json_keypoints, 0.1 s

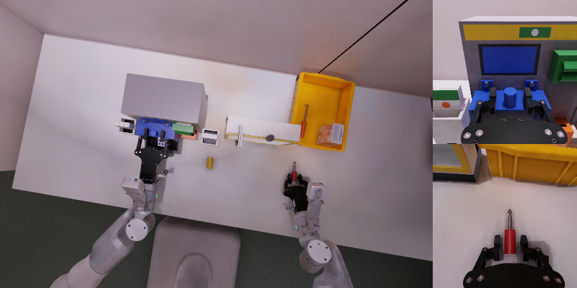R 561 -320 16, 74 6 -67, 8 -100 0, 29. L 637 138 163, 100 1 2, 1 -100 0, 38. Camera 605 -44 812, 5 1 -100, 14 -99 0
{"right": {"points": [471.7, -327.4, 96.3, 558.6, -295.9, 16.0, 562.5, -344.5, 15.9]}, "left": {"points": [516.8, 137.5, 160.2, 637.0, 109.2, 163.1, 636.5, 167.6, 162.9]}}

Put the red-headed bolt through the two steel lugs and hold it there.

{"right": {"points": [473.8, -326.8, 96.1, 560.7, -294.3, 16.0, 564.8, -344.3, 15.9]}, "left": {"points": [516.8, 137.3, 160.2, 637.0, 108.6, 163.1, 636.5, 168.2, 162.9]}}
